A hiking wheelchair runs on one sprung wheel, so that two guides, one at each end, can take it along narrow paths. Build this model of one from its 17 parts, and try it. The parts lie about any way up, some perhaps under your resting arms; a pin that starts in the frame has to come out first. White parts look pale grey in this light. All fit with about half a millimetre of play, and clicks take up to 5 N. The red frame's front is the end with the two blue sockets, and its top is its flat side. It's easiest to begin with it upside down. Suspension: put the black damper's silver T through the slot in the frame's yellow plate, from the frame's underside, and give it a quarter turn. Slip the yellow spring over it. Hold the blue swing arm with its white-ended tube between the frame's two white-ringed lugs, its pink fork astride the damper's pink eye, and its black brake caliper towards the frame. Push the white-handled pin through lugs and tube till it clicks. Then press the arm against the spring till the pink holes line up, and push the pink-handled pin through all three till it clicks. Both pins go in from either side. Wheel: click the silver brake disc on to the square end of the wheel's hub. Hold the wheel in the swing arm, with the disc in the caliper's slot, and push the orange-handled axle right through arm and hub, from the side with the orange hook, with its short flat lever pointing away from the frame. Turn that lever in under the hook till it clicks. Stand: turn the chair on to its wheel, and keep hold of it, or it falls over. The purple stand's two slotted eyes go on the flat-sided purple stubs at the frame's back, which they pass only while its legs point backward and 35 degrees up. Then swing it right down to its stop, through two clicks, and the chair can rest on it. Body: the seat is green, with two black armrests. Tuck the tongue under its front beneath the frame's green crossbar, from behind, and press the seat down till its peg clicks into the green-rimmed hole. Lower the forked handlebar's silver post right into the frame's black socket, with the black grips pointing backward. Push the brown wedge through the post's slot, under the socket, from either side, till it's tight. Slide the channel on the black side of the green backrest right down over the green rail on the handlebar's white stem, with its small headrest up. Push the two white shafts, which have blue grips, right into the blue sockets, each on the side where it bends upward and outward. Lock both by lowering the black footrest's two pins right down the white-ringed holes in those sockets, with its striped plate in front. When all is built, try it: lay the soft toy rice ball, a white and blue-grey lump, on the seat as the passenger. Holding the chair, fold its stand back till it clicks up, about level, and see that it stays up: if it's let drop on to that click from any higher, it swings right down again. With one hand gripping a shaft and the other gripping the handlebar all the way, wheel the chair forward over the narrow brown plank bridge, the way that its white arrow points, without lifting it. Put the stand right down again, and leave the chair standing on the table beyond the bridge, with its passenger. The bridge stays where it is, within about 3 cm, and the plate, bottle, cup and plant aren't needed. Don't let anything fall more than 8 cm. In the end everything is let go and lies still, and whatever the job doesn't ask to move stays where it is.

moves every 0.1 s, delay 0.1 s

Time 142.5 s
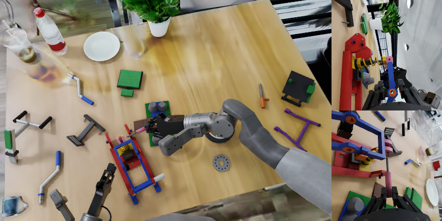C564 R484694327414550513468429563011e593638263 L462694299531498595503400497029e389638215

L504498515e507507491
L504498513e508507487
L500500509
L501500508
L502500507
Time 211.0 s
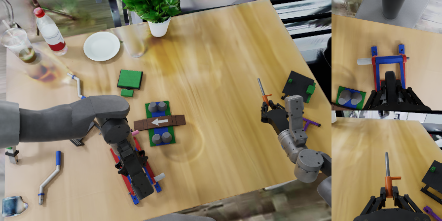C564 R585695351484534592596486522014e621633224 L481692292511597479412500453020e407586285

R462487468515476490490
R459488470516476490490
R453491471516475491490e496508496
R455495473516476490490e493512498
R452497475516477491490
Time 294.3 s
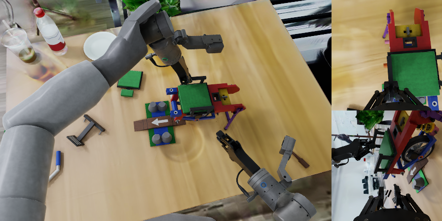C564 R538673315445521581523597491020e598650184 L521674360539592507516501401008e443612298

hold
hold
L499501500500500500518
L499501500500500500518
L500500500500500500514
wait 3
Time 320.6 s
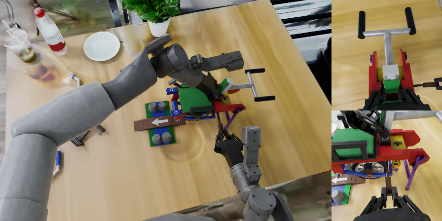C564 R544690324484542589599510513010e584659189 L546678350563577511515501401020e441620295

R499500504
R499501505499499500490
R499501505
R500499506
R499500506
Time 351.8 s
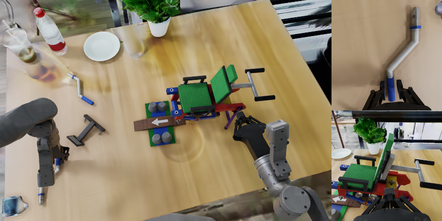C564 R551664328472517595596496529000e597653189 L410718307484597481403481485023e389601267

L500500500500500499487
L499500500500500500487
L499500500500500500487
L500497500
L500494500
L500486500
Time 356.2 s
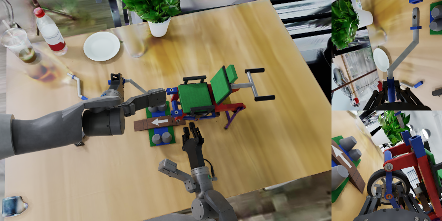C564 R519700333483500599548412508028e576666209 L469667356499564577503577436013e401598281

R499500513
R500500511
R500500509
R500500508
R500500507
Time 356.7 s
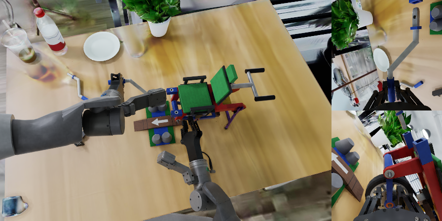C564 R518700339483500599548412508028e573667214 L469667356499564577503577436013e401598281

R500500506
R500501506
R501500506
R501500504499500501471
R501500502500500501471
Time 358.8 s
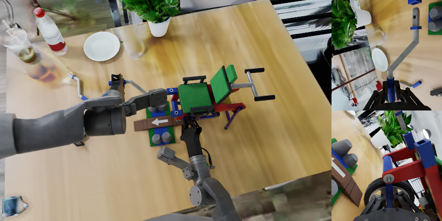C564 R518700342483500599548413508011e572667217 L470668355498566576504576435013e402598282

L502497502
hold
Le501495501
Le501495501
L500498501
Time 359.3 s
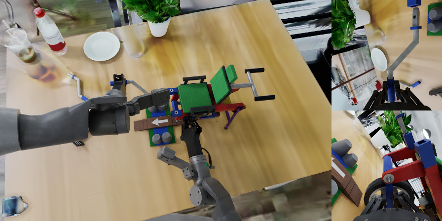C564 R518700342483500599548413508011e572667217 L470668355497566575504575434013e404596284

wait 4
L500499501
hold
hold
Le502492501
Le502492501
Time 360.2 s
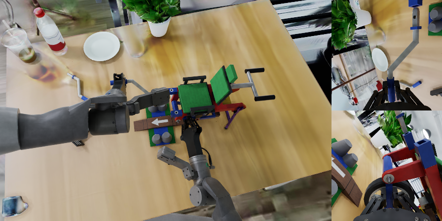C564 R518700342483500599548413508011e572667217 L470667355497565576504576435013e404595284

L500498501
hold
hold
L502500501
L505500501
L506500501
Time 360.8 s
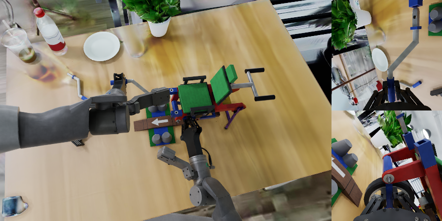C564 R518700342483500599548413508011e572667217 L471667356497565576504576435013e405593284

L505502501e509488506
L503501500e508487504
hold
hold
hold
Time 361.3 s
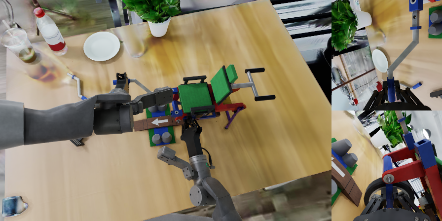C564 R518700342483500599548413508011e572667217 L472667356497565576504576435013e408590286

hold
L503501501
L506501502
L508501502499500500490
L508501502e513487507
L507501502e514484507
L505500502
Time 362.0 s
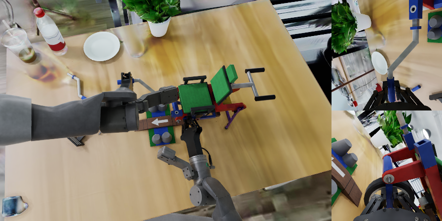C564 R518700342483500599548413508011e572667217 L476668356497566575504575434013e412588288

L504501501
L504501501e511488504
L504501501e513484504
L503500501
L503500501
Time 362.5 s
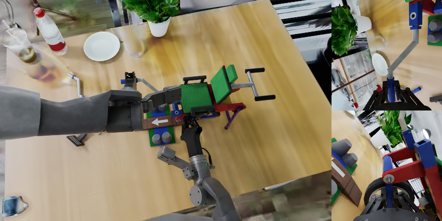C564 R518700342483500599548413508011e572667217 L478668357497566575504575434013e416583290

L502501501e506493502
Le505493501
hold
hold
hold
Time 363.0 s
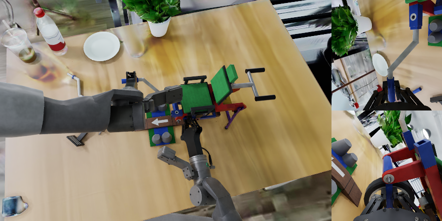C564 R518700342483500599548413508011e572667217 L479668357497566575504575434013e418581290

L501500500500500499514
L501500500500500499509
L500500499500500500506
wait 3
L499497496
L500493493
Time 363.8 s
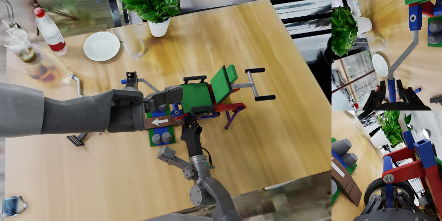C564 R518700342483500599548413508011e572667217 L479668357497566575504575434022e418580290

L501487487
L501482483e500481494
L502482483e502477493
L502481486
L501490492
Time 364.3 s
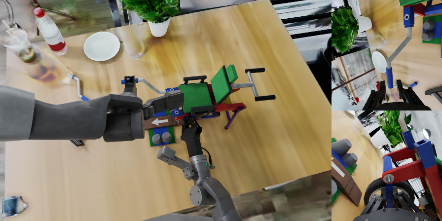C564 R518700342483500599548413508011e572667217 L479662349497566575504575434022e417575288

L500496499
hold
hold
L497497497501495495506
L495495494503490490506
L487504495504486483500
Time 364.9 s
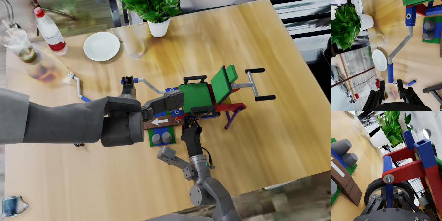C564 R518700342483500599548413508011e572667217 L478659347496565576511576436025e415575286

L478513498505482479500e476520491
L465525502504481480500e472527487
L460531506504482481500
L455537508504482482500
L456537511504484484500
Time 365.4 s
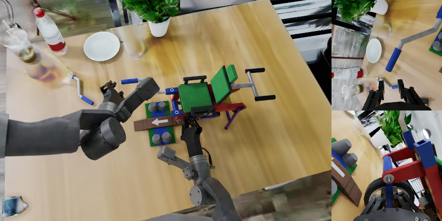C564 R518700342483500599548413508011e572667217 L465667350495559580556568453027e402587281

L456539511502485485500e478532480
L456538512503485485500e481531481
L456539513503485485500
L457539514503486486500
L457538515504485486500
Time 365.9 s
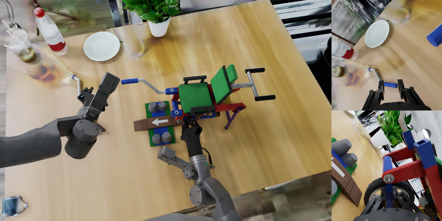C564 R518700342483500599548413508011e572667217 L446684357491557582581551473027e393600274

L458538516504485485500
L460538517504484483500
L461538519504483482500e504527498
L470531518504484484500e506527500
L476525515504485486500
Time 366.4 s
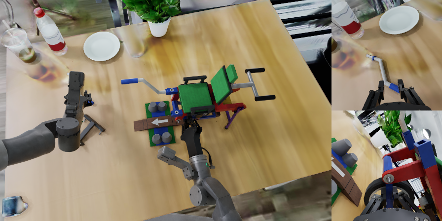C564 R518700342483500599548413508011e572667217 L425704368485554582598520504027e394611272

L488517513503490489500
L493512509502493493500
L497505505501497497500
L500502501
hold
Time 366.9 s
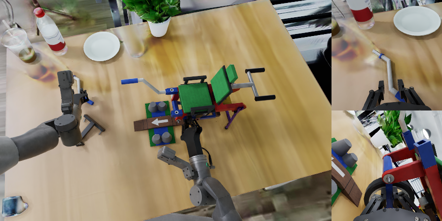C564 R518700342483500599548413508011e572667217 L420710373481554582598506518027e397618274

hold
L497507510
L495513519
L494515522
L493515522
L495510514
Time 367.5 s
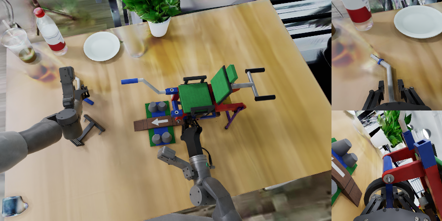C564 R518700342483500599548413508011e572667217 L419715380482554582598506518027e401621277

L497506507
L499503502500499500472
L500501500500499500472
L500501500500500500485
L501501500500500499491
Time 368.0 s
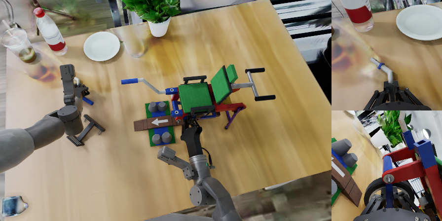C564 R518700342483500599548413508011e572667217 L417717383481554582598506519009e404623278

L501501500500500499491
L500501499500500500491
L500498499
L500495499
L499486500
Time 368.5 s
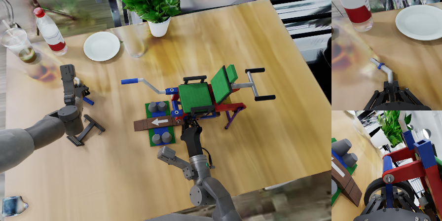C564 R518700342483500599548413508011e572667217 L418717383481554582598505519009e404623278

L498479501
L499475502
L500474501e487491491
L500483501e491496493
L500494500
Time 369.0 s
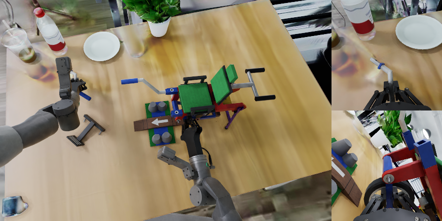C564 R518700342483500599548413508011e572667217 L418707383481554582598506519009e399618276

hold
hold
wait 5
L499496498501504507491
L498491496502507513491
L497484491502511520491
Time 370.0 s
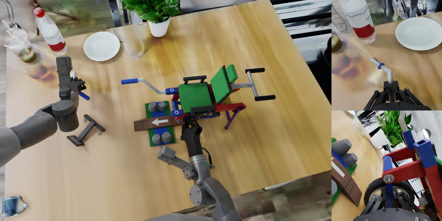C564 R518700342483500599548413508011e572667217 L417705383480551583598513515009e398617275

L496479487503514526491
L497476481504514527491
L499475476503514526491
L503473472503514526491e482488479
L506472471503514527491e482490476
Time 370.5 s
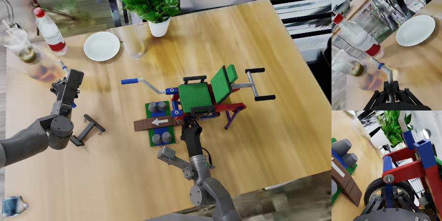C564 R518700342483500599548413508011e572667217 L416692374482534592582557495009e392611270

L512475468503514526491
L516474467503515526491
L522477466503514526491
L525478466504514526491
L534483466503515526491e492500482
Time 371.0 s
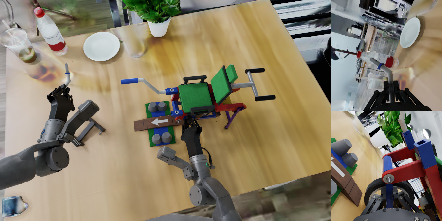C564 R518700342483500599548413508011e572667217 L424678357495519598539591484009e385606261

L536485467503514527491e493504484
L543491468502513526491
L547494470502514526491
L554497473503515526491
L554499476503515526491e509510516
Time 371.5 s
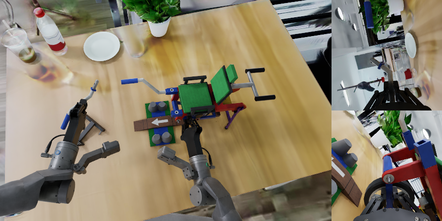C564 R518700342483500599548413508011e572667217 L444671340513513598485598489009e384607258

L558502479502516526491e514510523
L551505481502515525491
L534503489502509514491
L533507491503508520491e501528490
L543510489504511528491e512519512
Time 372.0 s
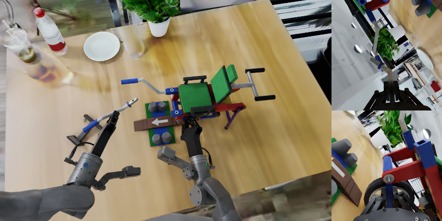C564 R518700342483500599548413508011e572667217 L468671332531515594449586503009e388612263

L548510492505514532491e517510525
L549508494506516534491e518505527
L537506499506514530491e513502519
L524503503505511524491e507499511
L512502505503506513491
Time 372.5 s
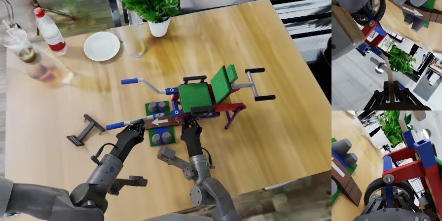C564 R518700342483500599548413508011e572667217 L485676328542524587420556523009e392616268

L508501506502503507491
L505501504501502503491
L502499502
hold
hold
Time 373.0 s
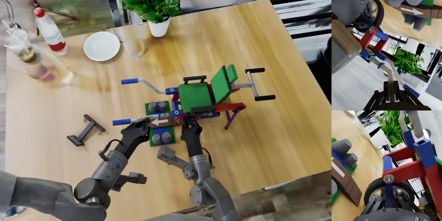C564 R518700342483500599548413508011e572667217 L488676329544526586417548529009e393616270

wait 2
L502501501
L505501501501499501491
L506500501
L504499500
hold
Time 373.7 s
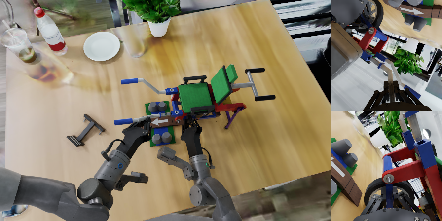C564 R518700342483500599548413508011e572667217 L489676330543526587416546528009e395616272

hold
hold
hold
L501500499
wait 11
L502500501
L504500501
L505501502
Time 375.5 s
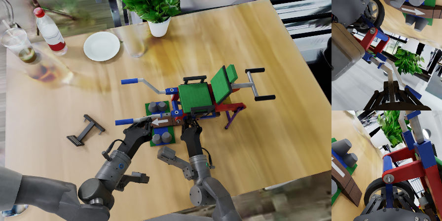C564 R518700342483500599548413508011e572667217 L490676330543525587416546528009e395617272

L505501502
L503501502
Le498504496
Le497503495
L498501500
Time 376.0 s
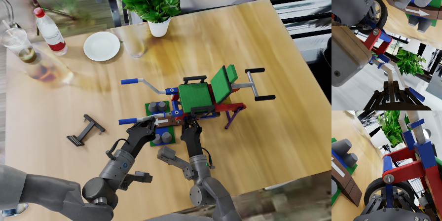C564 R518700342483500599548413508011e572667217 L492676330543525586416547528009e396618273

hold
hold
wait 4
L502501501
L505501502
L508501502
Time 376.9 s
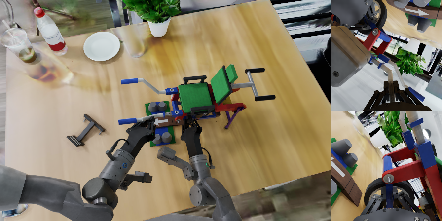C564 R518700342483500599548413508011e572667217 L492676330543525587416546528009e396619272

L508501501
L507501501
L507501501e503508500
L506501501e502508498
L504501501
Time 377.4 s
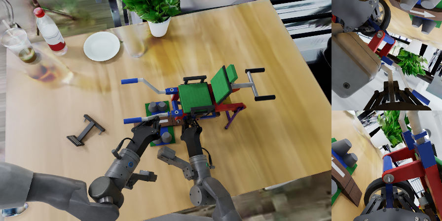C564 R518700342483500599548413508011e572667217 L496676331543525587416546528009e399621274

L504501501
L504501501
L505501501
L503501501
hold
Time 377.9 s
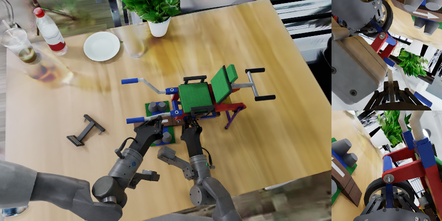C564 R518700342483500599548413508011e572667217 L497677331543525587416546528009e400622274

hold
hold
L501501500500500500519
L501500500500500500519
L501500499500500500515
hold
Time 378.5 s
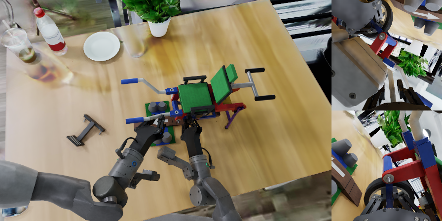C564 R518700342483500599548413508011e572667217 L497677332543525587416546528026e400622275

hold
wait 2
L499498495
L496497491
L491496484
L489495478
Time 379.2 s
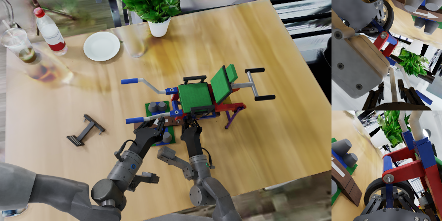C564 R518700342483500599548413508011e572667217 L497676329543525587416546529027e399622273

L489496478
L490496480
L494498489e492501489
L497501497e496503493
hold
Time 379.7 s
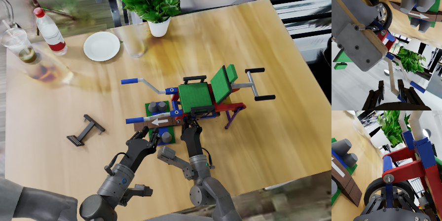C564 R518700342483500599548413508011e572667217 L493674320543525587416546528027e394621269

hold
hold
L491502493500500503506
L483503486500501506506
L469515496501503512500
L459523509502504518500
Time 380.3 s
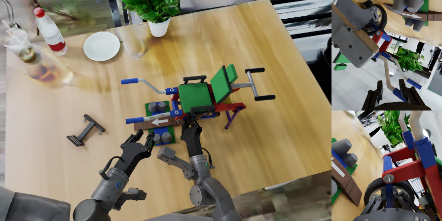C564 R518700342483500599548413508011e572667217 L488675318543527586414541531033e390619264

L453526520501505521500
L456525524500507521500
L455525526498509521500
L456526524495510521500
L453525521491510521500
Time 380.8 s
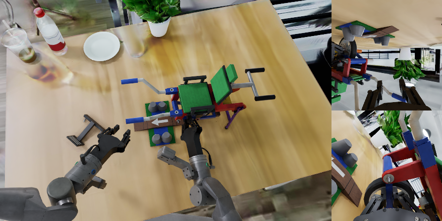C564 R518700342483500599548413508011e572667217 L468690327544545578411508545033e382608254

L453525517487510521500
L451519514485509519500
L452515510482508518500
L451508504480505516500
L453501500478502514500e500498500
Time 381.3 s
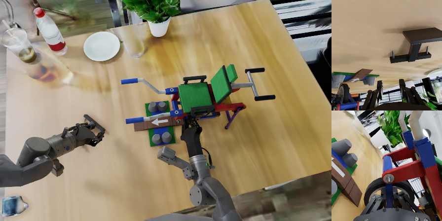C564 R518700342483500599548413508011e572667217 L444704331534580551422493563033e380602249

L459496498480500511500
L467494496482499509500
L480501499488498506500
L491506505494498503500
L498506501496499501500
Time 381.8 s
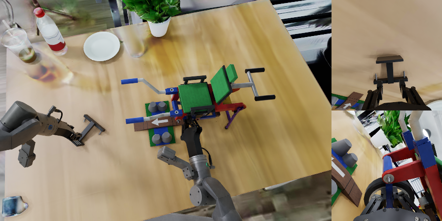C564 R518700342483500599548413508011e572667217 L427704329518596523423499563033e381601252

L500503500
hold
hold
hold
L503512502
L504522504
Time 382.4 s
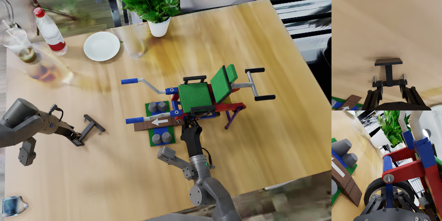C564 R518700342483500599548413508011e572667217 L427706329517596521422500563033e382601255

L504527504
L504528505
L502519503
L500509500
L500503501500500500466
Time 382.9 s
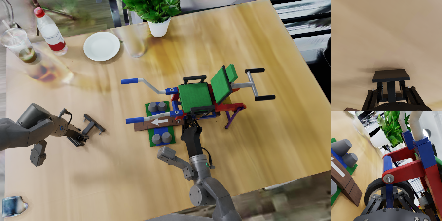C564 R518700342483500599548413508011e572667217 L429717331517596520422500563033e385604261

L501501501501500500466
L501500500501500500480
L500500499500500500485
L500500500500500500485
L499500500500500500485
